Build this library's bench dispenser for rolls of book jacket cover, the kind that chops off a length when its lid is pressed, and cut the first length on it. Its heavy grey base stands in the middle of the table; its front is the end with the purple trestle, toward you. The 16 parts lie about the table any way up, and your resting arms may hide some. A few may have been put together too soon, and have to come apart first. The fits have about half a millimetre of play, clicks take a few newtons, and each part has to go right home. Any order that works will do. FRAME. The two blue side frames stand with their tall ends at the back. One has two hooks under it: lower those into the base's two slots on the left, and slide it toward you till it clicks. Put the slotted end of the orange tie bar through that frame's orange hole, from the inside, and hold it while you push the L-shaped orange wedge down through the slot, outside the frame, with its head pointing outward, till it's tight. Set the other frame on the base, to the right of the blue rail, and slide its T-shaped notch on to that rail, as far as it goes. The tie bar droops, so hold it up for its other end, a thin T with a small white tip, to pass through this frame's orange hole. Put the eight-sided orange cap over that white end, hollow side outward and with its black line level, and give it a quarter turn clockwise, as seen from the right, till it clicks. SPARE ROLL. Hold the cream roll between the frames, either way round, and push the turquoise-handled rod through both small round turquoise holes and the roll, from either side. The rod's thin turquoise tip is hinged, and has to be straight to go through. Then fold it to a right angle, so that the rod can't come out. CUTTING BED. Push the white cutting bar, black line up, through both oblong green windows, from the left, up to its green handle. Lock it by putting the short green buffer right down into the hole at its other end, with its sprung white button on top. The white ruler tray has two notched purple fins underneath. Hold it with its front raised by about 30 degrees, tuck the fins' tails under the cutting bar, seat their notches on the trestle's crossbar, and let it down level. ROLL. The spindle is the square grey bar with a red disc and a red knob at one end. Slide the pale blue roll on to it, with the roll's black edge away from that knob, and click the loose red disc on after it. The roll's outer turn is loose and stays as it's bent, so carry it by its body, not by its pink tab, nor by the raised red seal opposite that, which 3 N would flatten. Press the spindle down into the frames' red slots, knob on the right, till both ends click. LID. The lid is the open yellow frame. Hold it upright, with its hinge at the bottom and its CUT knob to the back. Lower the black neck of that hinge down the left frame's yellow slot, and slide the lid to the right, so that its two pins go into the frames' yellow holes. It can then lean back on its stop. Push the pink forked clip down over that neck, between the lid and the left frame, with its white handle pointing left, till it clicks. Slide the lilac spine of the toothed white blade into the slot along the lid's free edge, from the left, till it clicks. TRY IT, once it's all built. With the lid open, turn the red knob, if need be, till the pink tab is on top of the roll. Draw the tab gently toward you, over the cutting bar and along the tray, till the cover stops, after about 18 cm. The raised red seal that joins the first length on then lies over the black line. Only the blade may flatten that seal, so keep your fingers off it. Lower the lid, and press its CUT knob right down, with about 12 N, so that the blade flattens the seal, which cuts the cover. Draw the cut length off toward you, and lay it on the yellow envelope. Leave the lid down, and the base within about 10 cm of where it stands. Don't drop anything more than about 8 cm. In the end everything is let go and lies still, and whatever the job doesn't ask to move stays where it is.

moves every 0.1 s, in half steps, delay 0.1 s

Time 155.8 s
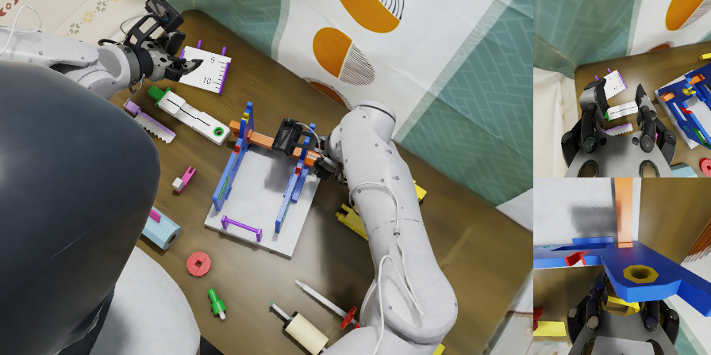C571 R532762352478596518538491592046e550675264 L466730398562557554566500425047e360653353

R536430475515500494500e555442443
R549446463522500489500
R550462460529500488500
R535480463532500489500
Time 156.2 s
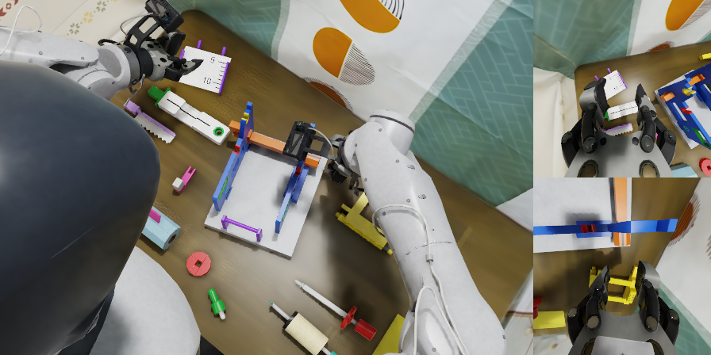C571 R540751347485593533536474590046e559669252 L466730398562557554566500425047e360653353

R523488470533500487500
R505500476532500489500
R497508482530500490500
R485520486530500490500
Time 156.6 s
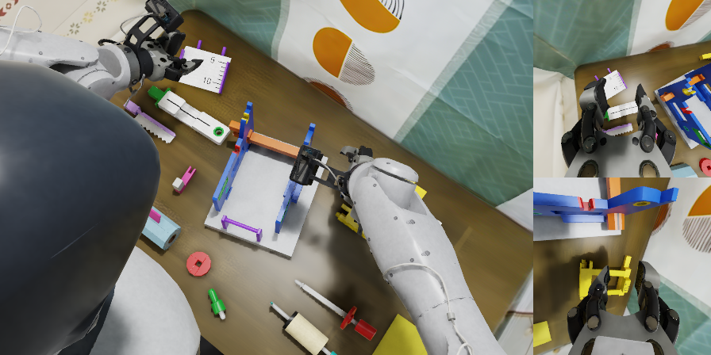C571 R543749344494583556532449580046e564670237 L466730398562557554566500425047e360653353

R477526493532500489500
R465534497526498491500
R461534502520498493500
R464528505515498494500
